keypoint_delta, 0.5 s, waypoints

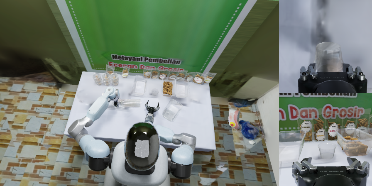R 159 1415 663, 23 25 94, 97 0 -24, 92. L -170 1396 637, 9 98 17, 2 -17 98, 65. Camera 1477, 2 88 47, 100 -2 0

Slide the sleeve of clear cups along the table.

R500500500496500501505500499 L539481444507454556435492599
